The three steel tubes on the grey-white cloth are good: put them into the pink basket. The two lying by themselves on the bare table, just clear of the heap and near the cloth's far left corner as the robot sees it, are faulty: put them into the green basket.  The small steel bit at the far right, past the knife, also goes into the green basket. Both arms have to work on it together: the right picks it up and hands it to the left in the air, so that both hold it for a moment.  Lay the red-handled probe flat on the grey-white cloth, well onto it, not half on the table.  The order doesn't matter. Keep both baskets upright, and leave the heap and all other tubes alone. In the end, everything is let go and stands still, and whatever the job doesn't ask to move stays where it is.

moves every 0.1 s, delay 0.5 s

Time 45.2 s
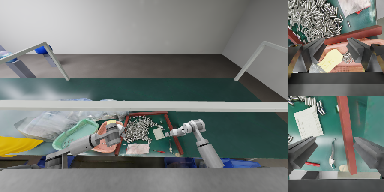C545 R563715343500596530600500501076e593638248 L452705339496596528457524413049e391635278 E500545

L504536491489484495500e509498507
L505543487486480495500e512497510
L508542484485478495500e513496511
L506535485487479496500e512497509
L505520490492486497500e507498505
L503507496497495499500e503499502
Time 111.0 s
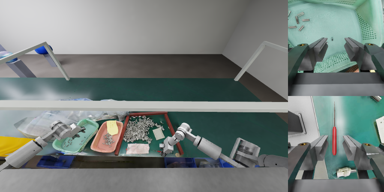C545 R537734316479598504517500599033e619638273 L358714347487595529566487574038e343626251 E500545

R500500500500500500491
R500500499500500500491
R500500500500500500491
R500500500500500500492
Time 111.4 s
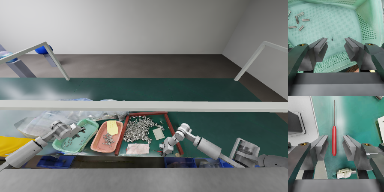C545 R537735316479598504517500599031e619638273 L358714347487595529566487574038e343626251 E500545

R500500500500500500493
R500500500500500500495
R500499500500500500495
R500500500500500500495
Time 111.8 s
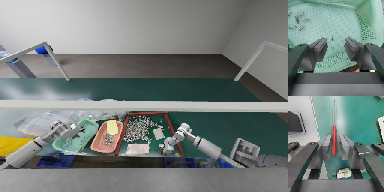C545 R537736316479598504517500599017e619638273 L358714347487595529566487574038e343626251 E500545

R500500500500500500506
R500494500500499499500
R499489500500499498500
R499488500499497497500
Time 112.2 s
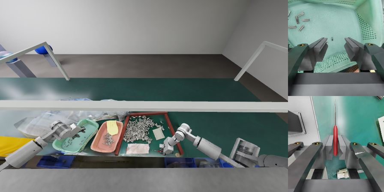C545 R537736316479598504517500599010e619638273 L358714347487595529566487574038e343626251 E500545

R498487501498496495500
R496487502497495494500
R495488502497493493500
R494489503497492491500
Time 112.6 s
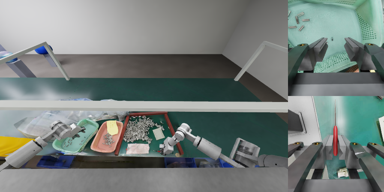C545 R538734316480598503516500599010e618638273 L358714347487595529566487574038e343626251 E500545

R492490503496491490500
R494493503498495494500
R497497502
hold
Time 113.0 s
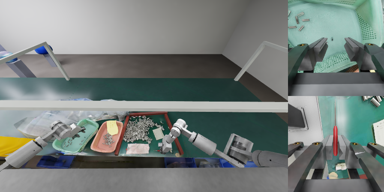C545 R537729316488599499510502600010e612637279 L358714347487595529566487574038e343626251 E500545

hold
hold
R488501505501501502500e493499499
R457504514502503507500e474498496
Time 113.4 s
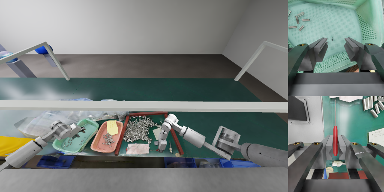C545 R533726317498600494500506600010e601634287 L358714347487595529566487574038e343626251 E500545

R427507518504504511500e454495491
R412506513505504513500e444491487
R422504502503502511500e450489486
R448502497502501507500e466491490
R478500498e486496496
R495499499
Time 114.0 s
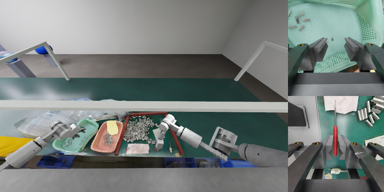C545 R522728320492600497504504600010e594634285 L358714347487595529566487574038e343626251 E500545

hold
hold
hold
R500505500
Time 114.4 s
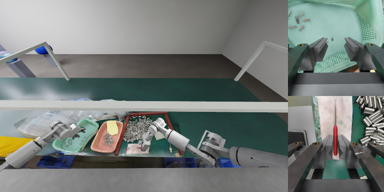C545 R495729321479598501506500600010e577630281 L358714347487595529566487574038e343626251 E500545

R500510500
R500507500
R500503500
R499503500e503499508
R500504500e503498509
R500503501
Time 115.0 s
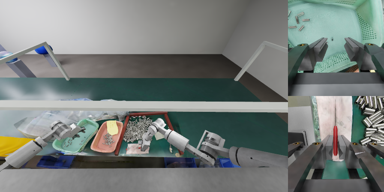C545 R495731322479598502507500600010e576630281 L358714347487595529566487574038e343626251 E500545

R500502500
R499501499500500500516
R500500500500500500516
R500500500500500500513
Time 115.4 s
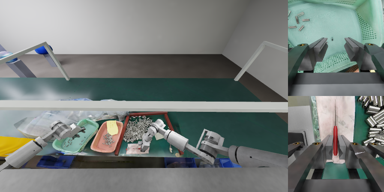C545 R495733321479598501506500600010e576630282 L358714347487595529566487574038e343626251 E500545

hold
hold
hold
hold
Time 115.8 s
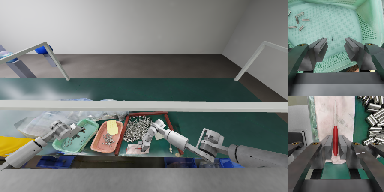C545 R495734322479598502507500600017e577630283 L358714347487595529566487574038e343626251 E500545

R500494500500500500521
R500489500500500500521
R502488500500500500514
R503489500e508500508
R503489500e509500510
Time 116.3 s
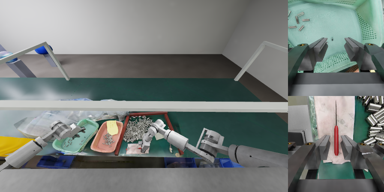C545 R495734322479598502507500600024e577630283 L358714347487595529566487574038e343626251 E500545

R504489500
R504488501
R505489500
R507490500
